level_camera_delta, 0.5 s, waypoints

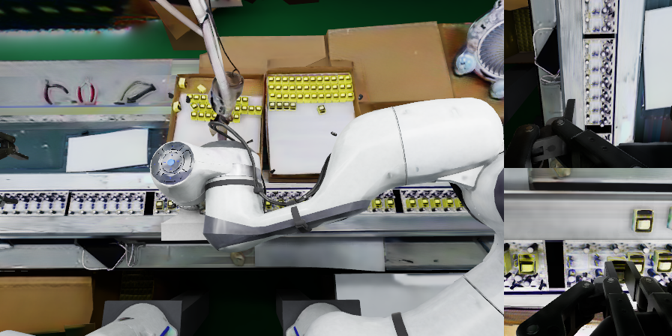R -129 736 124, -2 100 -2, -100 -2 -1, 15. L -486 561 147, 0 100 0, 0 0 100, 88. Camera 762, 0 96 29, 100 1 0

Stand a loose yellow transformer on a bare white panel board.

R503516502502500499485 L500500500500500500501
